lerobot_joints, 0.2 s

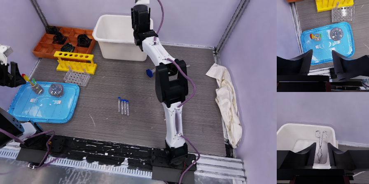R joints 24 123 111 3 18 1, 607 -81 279, 98 12 -16, 12 -99 2, 36. L joints 48 63 63 -63 37 49, 212 422 212, 69 -12 -71, -17 -99 0, 59. Camera -171 -168 828, 53 7 -85, 13 -99 0
{"right_j1.pos": 24.0, "right_j2.pos": 123.2, "right_j3.pos": 110.7, "right_j4.pos": 2.6, "right_j5.pos": 17.6, "right_j6.pos": 1.0, "right_grip.pos": 42, "left_j1.pos": 48.1, "left_j2.pos": 63.3, "left_j3.pos": 63.3, "left_j4.pos": -62.8, "left_j5.pos": 37.3, "left_j6.pos": 49.0, "left_grip.pos": 68}

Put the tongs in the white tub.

{"right_j1.pos": 23.4, "right_j2.pos": 119.8, "right_j3.pos": 110.1, "right_j4.pos": -8.4, "right_j5.pos": 13.5, "right_j6.pos": 2.7, "right_grip.pos": 42, "left_j1.pos": 48.1, "left_j2.pos": 63.3, "left_j3.pos": 63.3, "left_j4.pos": -62.8, "left_j5.pos": 37.3, "left_j6.pos": 49.0, "left_grip.pos": 69}
